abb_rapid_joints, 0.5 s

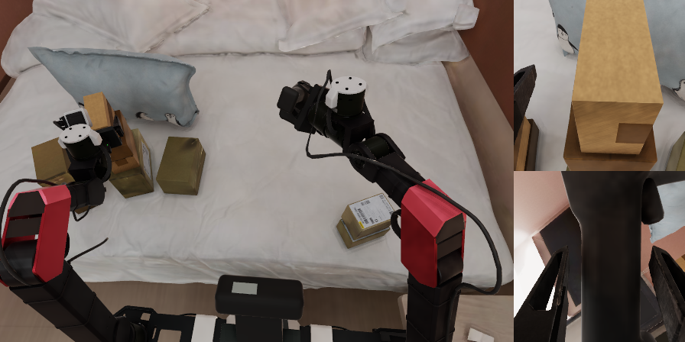R joints 29 119 -113 7 3 123, 507 -48 430, 81 51 -27, -50 37 -79, 44. L joints 11 104 -53 -42 14 -4, 470 463 336, 88 43 -20, 44 -90 0, 97. Camera 3 -6 919, 52 6 -85, 8 -100 -2
T_ROB_R: MoveAbsJ [29.4,119.1,-113.1,7.1,2.5,122.5], vmax, fine, tool0;
T_ROB_R: g_MoveTo 44.2;
T_ROB_L: MoveAbsJ [11.1,103.8,-52.6,-42.1,14.5,-3.9], vmax, fine, tool0;
T_ROB_L: g_MoveTo 96.9;

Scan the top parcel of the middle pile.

T_ROB_R: g_MoveTo 0.0;
T_ROB_L: MoveAbsJ [12.6,113.7,-53.6,-50.3,13.1,-3.8], vmax, fine, tool0;
T_ROB_L: g_MoveTo 57.5;
